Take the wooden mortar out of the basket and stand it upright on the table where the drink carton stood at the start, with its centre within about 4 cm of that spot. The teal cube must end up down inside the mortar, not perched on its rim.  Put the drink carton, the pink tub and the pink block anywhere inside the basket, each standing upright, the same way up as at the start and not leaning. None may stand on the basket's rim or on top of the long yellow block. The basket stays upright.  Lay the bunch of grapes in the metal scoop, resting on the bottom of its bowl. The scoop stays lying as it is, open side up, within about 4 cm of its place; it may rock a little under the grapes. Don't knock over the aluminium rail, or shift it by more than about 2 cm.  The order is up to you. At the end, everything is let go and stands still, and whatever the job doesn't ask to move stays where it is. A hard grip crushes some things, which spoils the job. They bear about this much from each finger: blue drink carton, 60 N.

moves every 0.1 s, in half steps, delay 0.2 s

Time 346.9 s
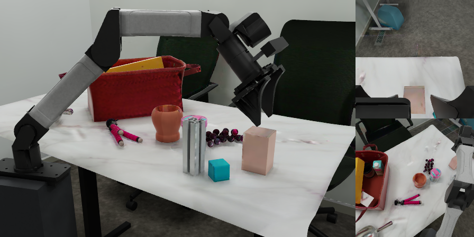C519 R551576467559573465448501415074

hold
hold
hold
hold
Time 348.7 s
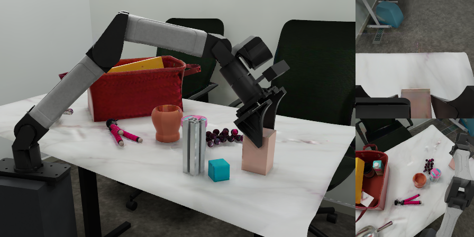C519 R552590467559573465448501415074

R492500499
R492500499
R492498499
R492496499
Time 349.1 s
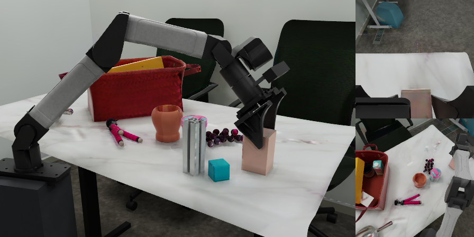C519 R553590467559573465448501415074

R492496499
R492498499
R492496499
R492498499
R492496499
R492496499
R492496499
R492498499
R492498499
R494492499
R497486500
R497486500
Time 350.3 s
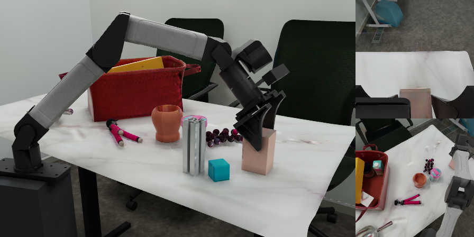C519 R552592467558573465448500415074

R497486500
R497486500
R497486500
R497486500
R497488500
R497486500
R500482500
R501478502
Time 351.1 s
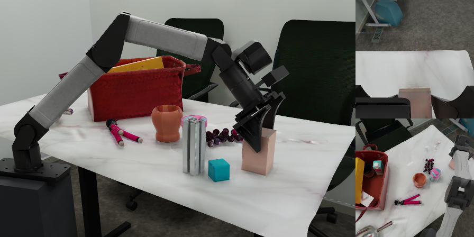C519 R552593467558574465448500415074

R501478502
R501478502
R501478502500500497460
R501478502500500497460
R503478500499500496460
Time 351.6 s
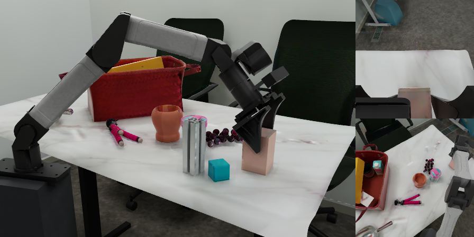C519 R551593467557574465448500415059

R503478500499500496460
R501478502499500496460
R501478502499500496460
R511452502502500489490
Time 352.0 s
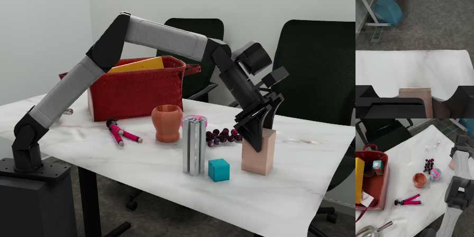C519 R551593467557574465448500415057

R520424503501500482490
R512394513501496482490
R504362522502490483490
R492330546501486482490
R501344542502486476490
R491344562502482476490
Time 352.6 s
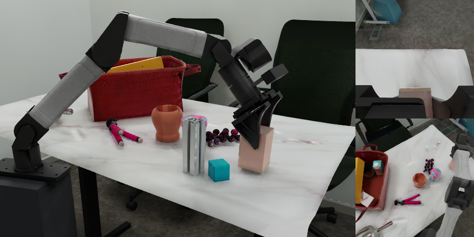C519 R549589467555575465448498415057

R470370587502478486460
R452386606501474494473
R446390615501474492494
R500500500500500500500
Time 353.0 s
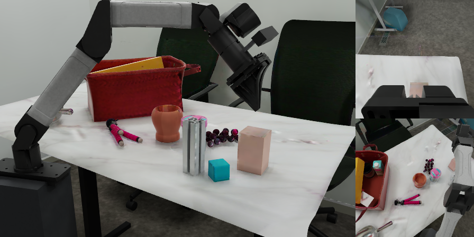C519 R546570474562572469453502412003

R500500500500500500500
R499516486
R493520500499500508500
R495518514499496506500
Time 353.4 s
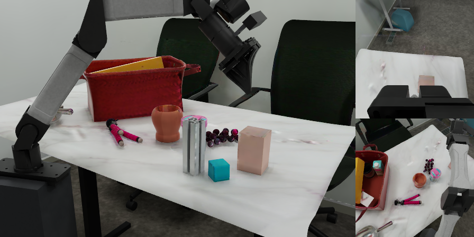C519 R543563480565571472457503410000

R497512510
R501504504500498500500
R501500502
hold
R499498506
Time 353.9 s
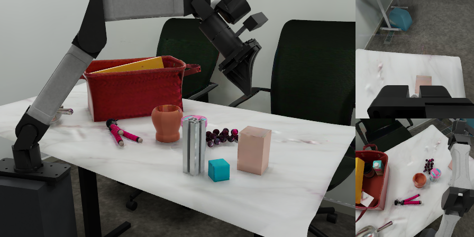C519 R543564479564571471457503410000

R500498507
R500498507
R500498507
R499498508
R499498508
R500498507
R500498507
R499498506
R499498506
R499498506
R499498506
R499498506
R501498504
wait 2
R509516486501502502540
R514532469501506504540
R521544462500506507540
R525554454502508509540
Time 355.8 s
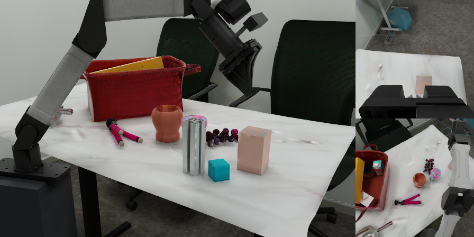C519 R543564479564571471456503410030

R526558461502506509526
R521552472502504509513
R518536487
R516528491
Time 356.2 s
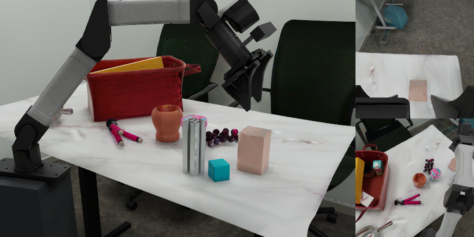C519 R545569472560573469452502412075

R514526489
R515530486501500504500
R515534484
R515536484499502506500
